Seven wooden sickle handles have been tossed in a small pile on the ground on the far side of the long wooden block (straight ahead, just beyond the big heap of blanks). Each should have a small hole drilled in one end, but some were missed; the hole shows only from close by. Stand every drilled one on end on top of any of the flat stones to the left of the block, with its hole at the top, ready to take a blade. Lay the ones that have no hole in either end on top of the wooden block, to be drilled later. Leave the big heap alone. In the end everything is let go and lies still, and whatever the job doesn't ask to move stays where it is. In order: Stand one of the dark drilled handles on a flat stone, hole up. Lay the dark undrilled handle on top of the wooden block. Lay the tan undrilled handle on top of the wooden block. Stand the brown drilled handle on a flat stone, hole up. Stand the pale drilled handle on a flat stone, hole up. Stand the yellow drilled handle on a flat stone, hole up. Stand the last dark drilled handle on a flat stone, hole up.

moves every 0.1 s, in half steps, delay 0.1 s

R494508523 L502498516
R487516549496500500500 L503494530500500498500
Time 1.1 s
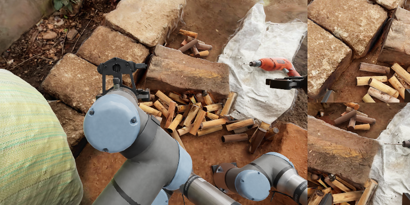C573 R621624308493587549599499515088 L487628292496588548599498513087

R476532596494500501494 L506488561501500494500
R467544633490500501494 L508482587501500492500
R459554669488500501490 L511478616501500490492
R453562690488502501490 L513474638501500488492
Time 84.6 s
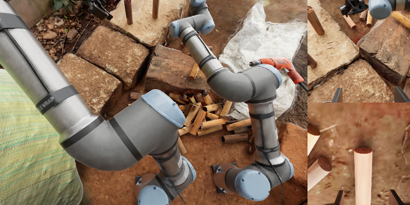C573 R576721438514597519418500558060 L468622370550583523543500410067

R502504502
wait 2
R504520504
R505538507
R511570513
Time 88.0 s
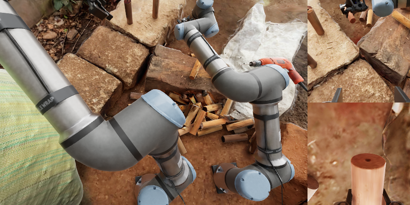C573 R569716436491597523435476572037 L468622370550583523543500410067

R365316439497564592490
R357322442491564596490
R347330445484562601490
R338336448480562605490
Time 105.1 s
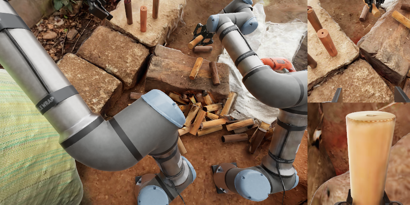C573 R569697400442579481572538441035 L468622370550583523543500410067

R292414429581404550490
R288424431585406551490
R284434433589408551490
R281440434591410551490
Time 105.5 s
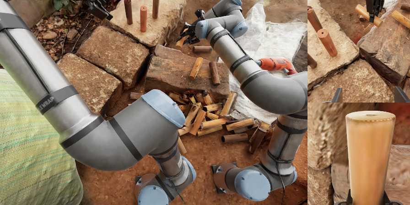C573 R544688392434573482575566490035 L468622370550583523543500410067

R279448436596412550490
R277452438598414550490
R275460440600416550490
R275466442602420548490
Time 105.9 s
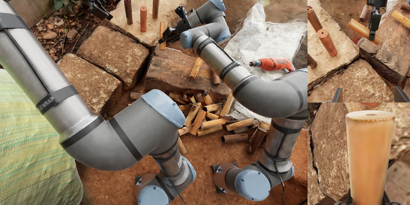C573 R517682385425564483554573543035 L468622370550583523543500410067

R272478445604424548490
R272486447606428549490
R274494452604432546490
R275500456602436544490
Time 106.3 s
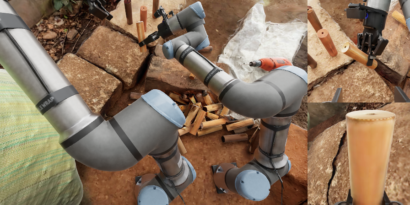C573 R489679379418555484520553583035 L468622370550583523543500410067

R291510461593446539490
R306520467583454534490
R340532474562468526490
R367542481544478518490
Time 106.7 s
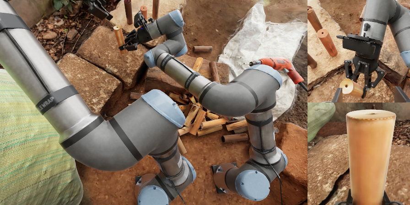C573 R464681374413548485494519598035 L468622370550583523543500410067

R407544487527486511490
R437544492516492506490
R464532496508496503490
R480522498
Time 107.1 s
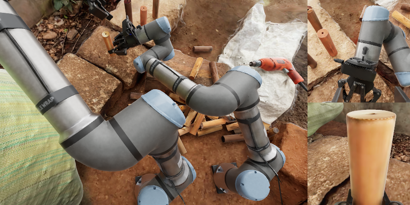C573 R453686373412545485487508599035 L468622370550583523543500410067

R490512499
R496506500
hold
hold
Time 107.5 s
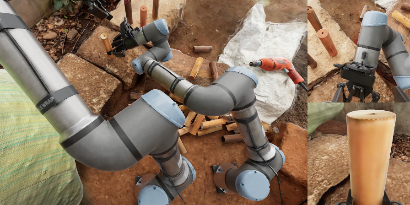C573 R452688373412545485487507599035 L468622370550583523543500410067

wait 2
R500502500
R500504500
R500506500
R500508500
R500508500
R500508500
R500508500
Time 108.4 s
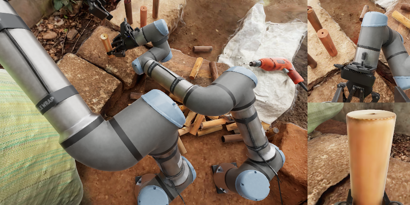C573 R452688373412545485487507599035 L468622370550583523543500410067

R500508500
R500508500
R500508500
R500508500
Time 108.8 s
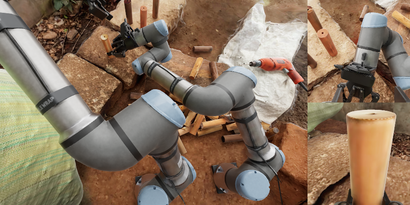C573 R452689373412545485487507599035 L468622370550583523543500410067

R500508500
R500506500
R500506500
R500506500
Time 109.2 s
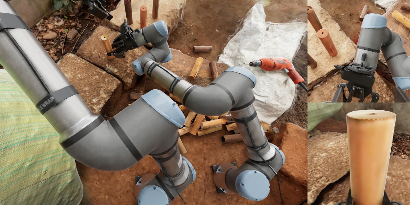C573 R452690373412545485487507599035 L468622370550583523543500410067

R500500500
hold
R500498500
hold
R502498500500500500535
R502498500500500500535
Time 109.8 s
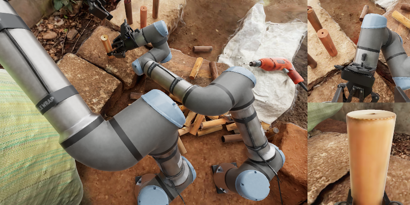C573 R452690373412545485487507599035 L468622370550583523543500410067

R502498500500500500535
R502498500500500500535
R522484504500500500529
R540472506500500500513
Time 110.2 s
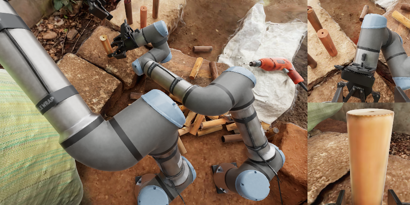C573 R452690373412545485487507599070 L468622370550583523543500410067

R581450514494504497500
R616436521488506495500
R653438533471516489500
R683446542456526482500
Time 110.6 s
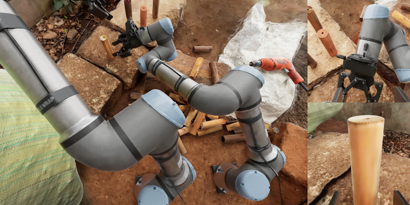C573 R463685375412546485489510599070 L468622370550583523543500410067

R702462550440536474500
R712476553429544469500
R717492558421552466500
R719502560415558464500
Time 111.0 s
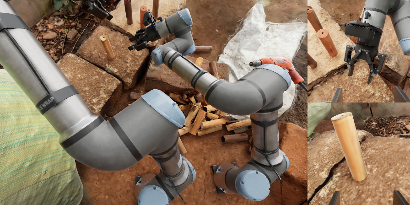C573 R487681381416552486506535593070 L468622370550583523543500410067

R721514562411564461500
R721522564409570461500
R719530564408576459495
R719536566408580459495
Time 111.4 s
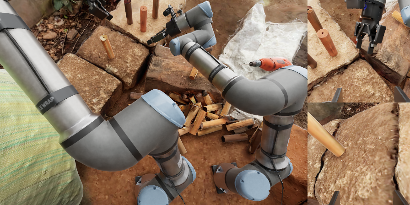C573 R513684389421561487537563568070 L468622370550583523543500410067

R716542567408584459494
R714546569410588459490
R710552571412592459500
R708562573412594459500
